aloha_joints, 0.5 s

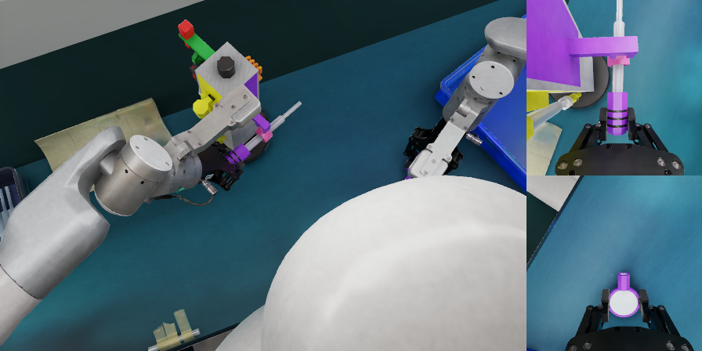R joints 81 77 -110 -111 7 -7 65, 253 -274 56, -20 30 -93, 84 55 0, 33. L joints -68 49 82 -117 -70 57 -6, 358 31 140, 17 -50 -85, -94 -34 2, 22. Camera 86 84 1034, 25 -10 -96, -37 -93 0
[-1.184, 0.860, 1.433, -2.042, -1.216, 1.003, -0.110, 0.31, 1.409, 1.339, -1.919, -1.937, 0.125, -0.119, 1.131, 0.48]

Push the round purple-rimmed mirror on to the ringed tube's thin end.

[-1.184, 0.860, 1.433, -2.042, -1.216, 1.003, -0.110, 0.00, 1.352, 1.292, -1.950, -1.940, 0.067, -0.065, 1.039, 0.50]
